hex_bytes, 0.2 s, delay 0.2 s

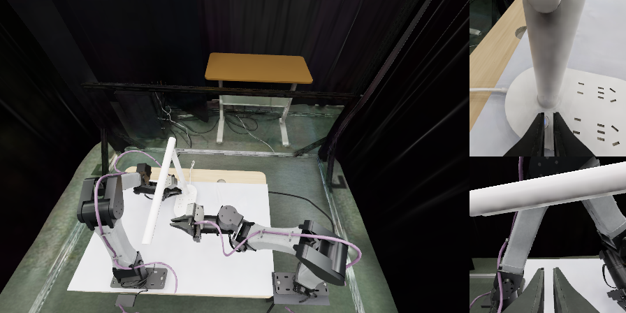R -178 629 222, -100 -7 1, 1 1 100, 8. L -251 849 451, 81 56 16, 22 -4 -97, 7. Camera 904, 2 78 62, 100 -3 0

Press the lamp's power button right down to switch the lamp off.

800800800800800800EBD7C1800825800800800EB6
